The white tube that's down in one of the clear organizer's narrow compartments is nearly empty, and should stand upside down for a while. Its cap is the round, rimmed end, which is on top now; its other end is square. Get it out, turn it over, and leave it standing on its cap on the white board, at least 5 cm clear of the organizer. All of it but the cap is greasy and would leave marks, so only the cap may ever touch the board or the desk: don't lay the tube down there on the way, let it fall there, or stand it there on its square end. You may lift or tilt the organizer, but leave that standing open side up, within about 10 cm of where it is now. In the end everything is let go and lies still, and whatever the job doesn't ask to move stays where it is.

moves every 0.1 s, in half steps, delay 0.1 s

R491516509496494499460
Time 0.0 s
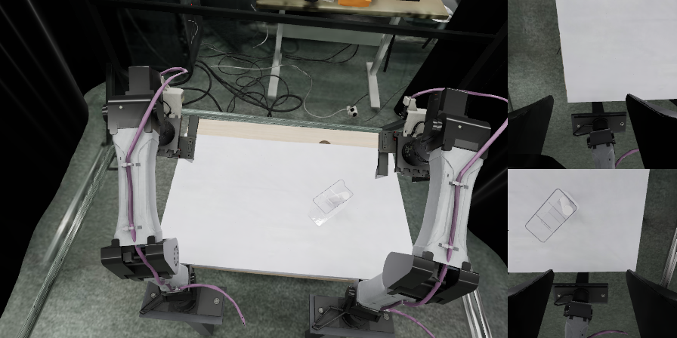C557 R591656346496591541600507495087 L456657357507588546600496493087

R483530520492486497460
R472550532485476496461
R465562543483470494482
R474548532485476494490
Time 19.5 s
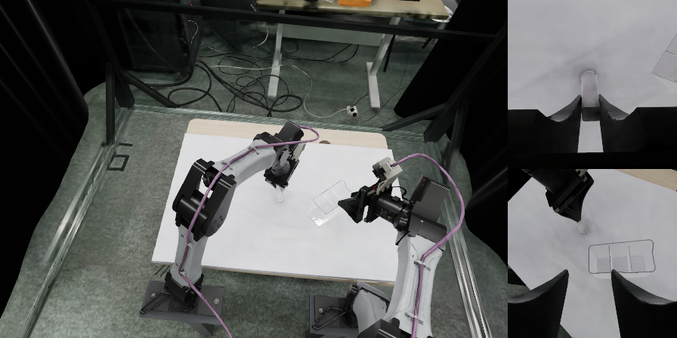C557 R567679343435538566575522562051 L527715369527593523586487450019

L482524498502496512490
L486520498501496510490
L488516498501496508490
L488516500499498508490
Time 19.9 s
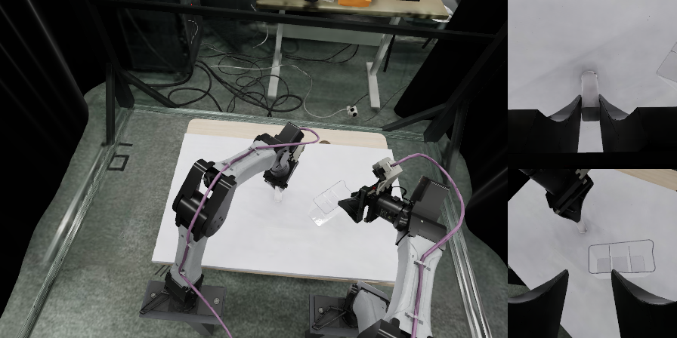C557 R567679343435538566575522562051 L527716369526594524586489450019

L488516500499498506490
L488516500497498506490
L488516500497498506490
L490514499499498506490
L490514499499500506490
L490514499499500506490
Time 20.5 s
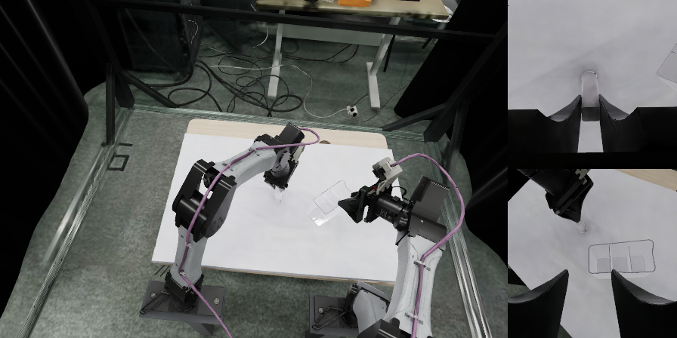C557 R567679343435538566575522562051 L527716369525593525587490451019

L490514499497500506490
L490514499497500506490
L492514499
L492514499
L492514499
L492514499
L492514499
L496508499498500502490
L500502500500500500490
L500502500500500500530
L498502500500500500530
L502498502500500498521
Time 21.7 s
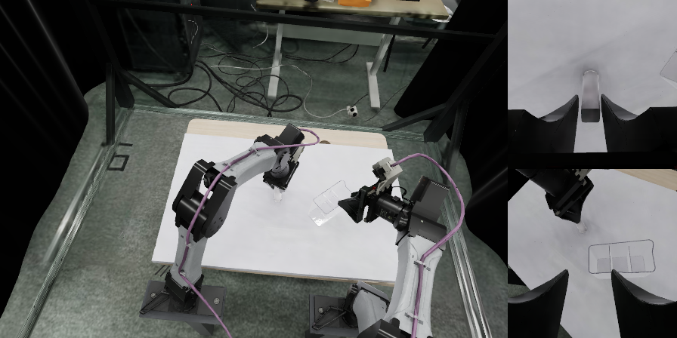C557 R567679343435538566575522562051 L525717369523594526587492452037

L512490502499502494500
L516490502499502492500
L516490502499504490500
L516490502499504490500
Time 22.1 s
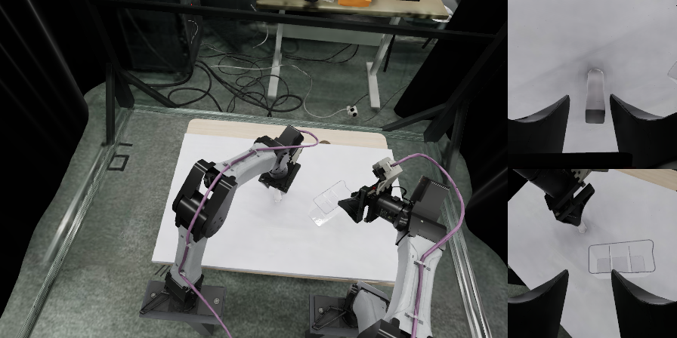C557 R567679343435538566575522562051 L524718369520594526588494452048

L516478500499504492500
L514466502499502494500
L513438504501502494500
L513416510503502494500
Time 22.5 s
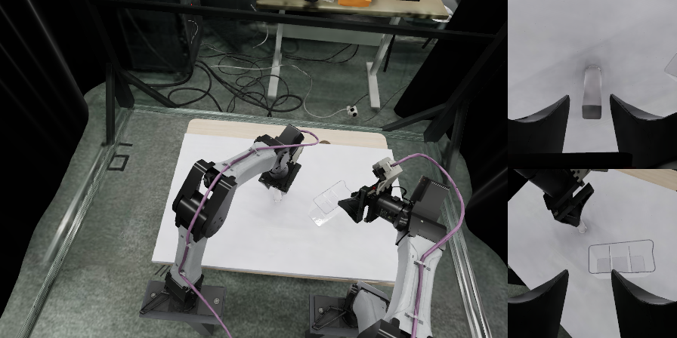C557 R567679343435538566575522562051 L524716368521595524587493452048

L515412510505502491500
L516414512507502491500
L511438509505502493500
L511458507505502493500
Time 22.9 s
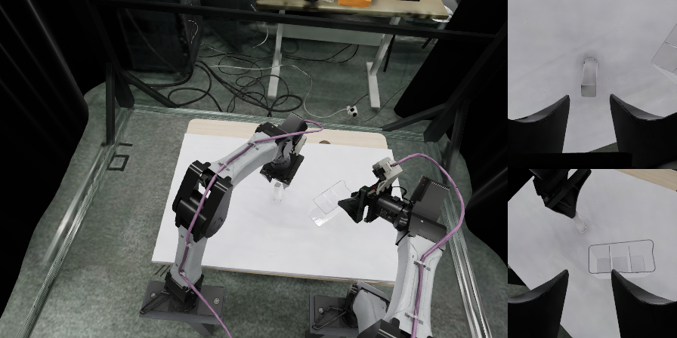C557 R567679343435538566575522562051 L525706368521595524587493452048

L509472505505502493500
L506478503503500494500
L506478503503500494500
L506478503503502494500
L506478503503502496500
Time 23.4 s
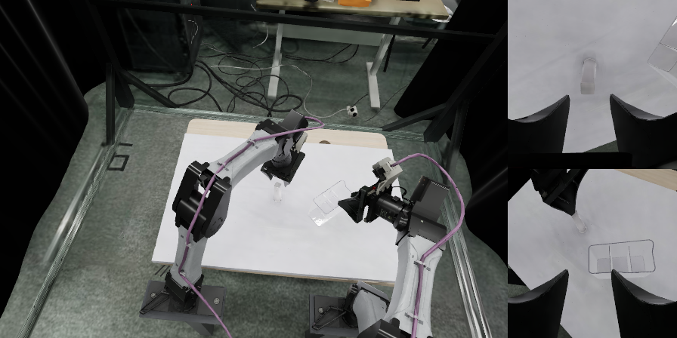C557 R567679343435538566575522562051 L526704369522595524587492452048

L504482501
L502486502
L500490500
L500490500
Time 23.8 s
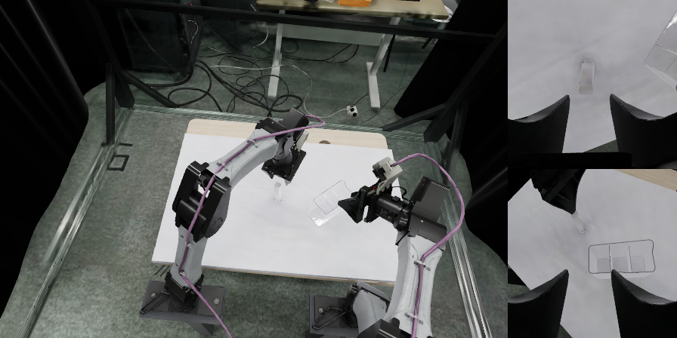C557 R567679343435538566575522562051 L526703369523594524587491451048

L500492500
L500492500
L500494500
hold
hold
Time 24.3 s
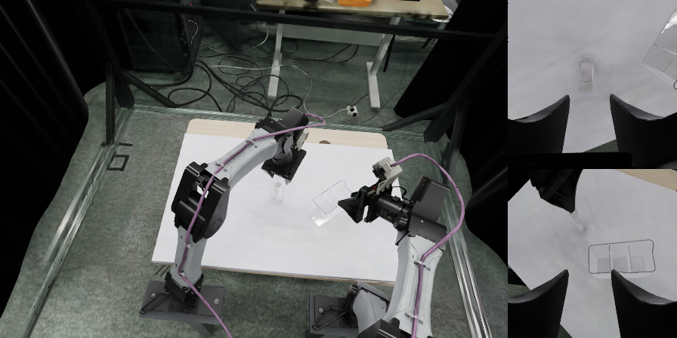C557 R567679343435538566575522562051 L526701369524594525587491451048

hold
hold
hold
hold
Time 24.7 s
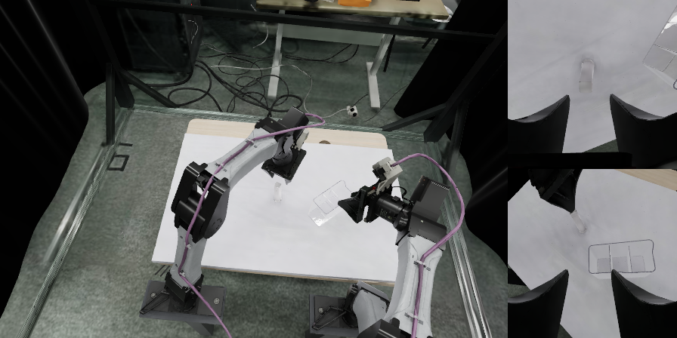C557 R567679343435538566575522562051 L526701369524594525587491451048

hold
hold
hold
hold
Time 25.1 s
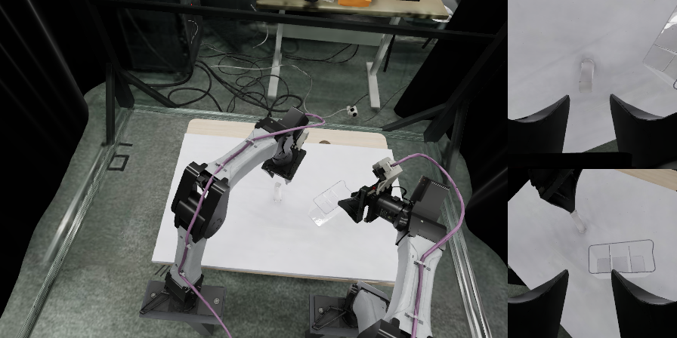C557 R567679343435538566575522562051 L526701369524594525587491451048

hold
hold
hold
hold
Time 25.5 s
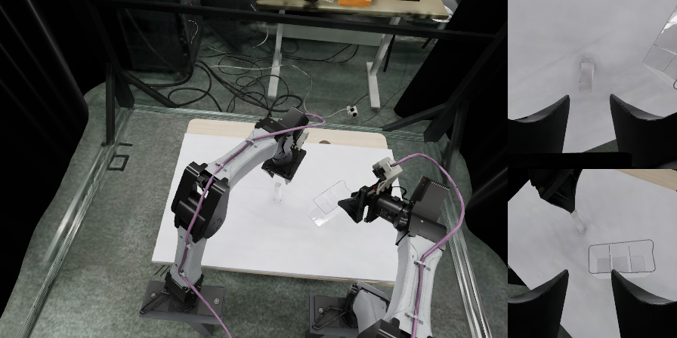C557 R567679343435538566575522562051 L526701369524594525587491451048

done
